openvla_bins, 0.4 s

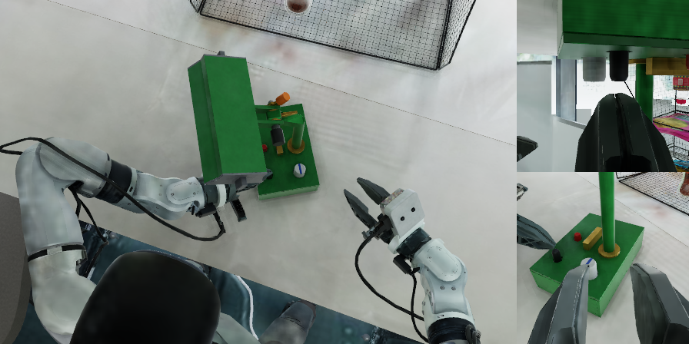R 152 27 760, -61 -65 45, 78 -59 20, 26. L 12 3 846, 82 -24 52, -42 -87 26, 0. Camera 889, -1 -28 -96

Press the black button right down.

142 148 121 129 134 118 77 127 129 129 128 128 128 0
